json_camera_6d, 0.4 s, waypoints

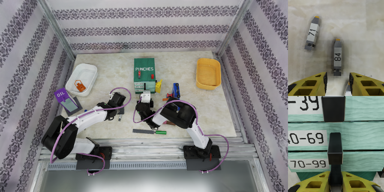R 7 -13 1033, -1 -77 64, 100 -2 0, 12. L -166 73 1002, 0 -3 100, 100 -4 0, 28. Camera 957, -2 -49 -87
{"right": {"position": [0.007, -0.013, 1.033], "rotation": [-0.015, -0.636, -0.771, 1.000, -0.021, -0.003], "gripper": 0.012}, "left": {"position": [-0.166, 0.073, 1.002], "rotation": [-0.036, -0.999, -0.029, 0.999, -0.036, -0.001], "gripper": 0.028}}

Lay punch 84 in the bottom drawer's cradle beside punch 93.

{"right": {"position": [0.010, 0.127, 0.954], "rotation": [-0.022, -0.637, -0.771, 1.000, -0.028, -0.005], "gripper": 0.000}, "left": {"position": [-0.166, 0.073, 1.002], "rotation": [-0.037, -0.999, -0.029, 0.999, -0.037, -0.002], "gripper": 0.028}}
